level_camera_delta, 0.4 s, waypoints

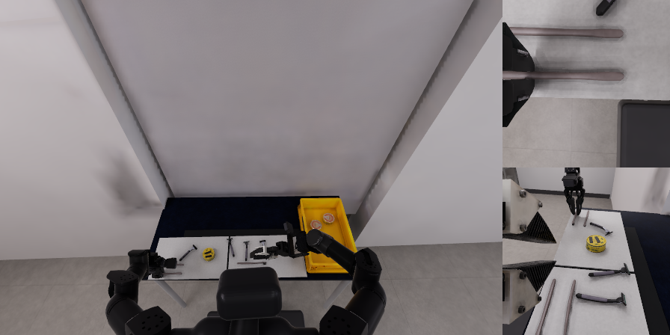R -31 1213 494, -79 60 8, 61 79 8, 27. L -570 1376 466, 0 100 7, 1 7 -100, 9. Camera 1398, -3 73 69, 100 4 0

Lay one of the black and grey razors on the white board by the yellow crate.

R500500499500500500501 L498502500500500500514
